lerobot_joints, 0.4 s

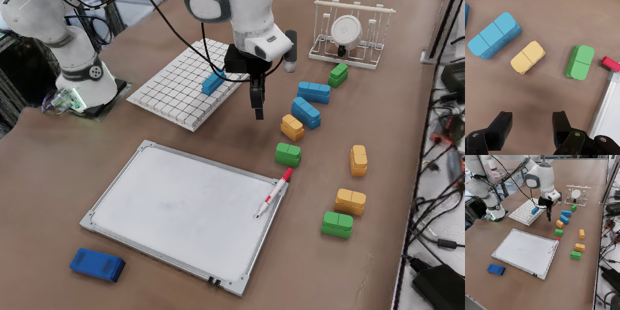R joints 1 18 1 -118 -1 137 -15, 599 17 119, 3 -1 -100, 33 -95 1, 48. Camera 878 -592 740, -35 54 -77, 90 42 -11
{"j1.pos": 0.9, "j2.pos": 17.9, "j3.pos": 0.8, "j4.pos": -117.7, "j5.pos": -1.4, "j6.pos": 137.5, "j7.pos": -15.3, "grip.pos": 75}

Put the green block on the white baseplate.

{"j1.pos": -0.7, "j2.pos": 34.7, "j3.pos": -2.2, "j4.pos": -95.2, "j5.pos": 1.0, "j6.pos": 130.1, "j7.pos": -1.9, "grip.pos": 76}
